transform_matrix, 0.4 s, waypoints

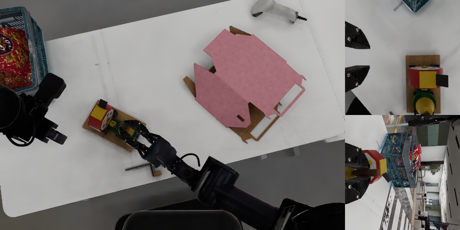R 396 78 124, 79 60 -15, 61 -79 1, 13. L 407 275 195, 0 -2 -100, -68 -74 1, 29. Camera 140 -7 1170, 24 -6 -97, -25 -97 0
right matrix: 0.114 0.608 0.786 0.396 0.095 -0.794 0.600 0.078 0.989 0.006 -0.148 0.124; gripper: 0.013
left matrix: 0.737 -0.676 -0.005 0.407 -0.676 -0.737 -0.016 0.275 0.007 0.015 -1.000 0.195; gripper: 0.029

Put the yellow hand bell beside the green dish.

right matrix: 0.114 0.609 0.785 0.396 0.091 -0.794 0.602 0.079 0.989 0.003 -0.146 0.113; gripper: 0.000
left matrix: 0.737 -0.676 -0.004 0.407 -0.676 -0.737 -0.015 0.275 0.007 0.014 -1.000 0.195; gripper: 0.030
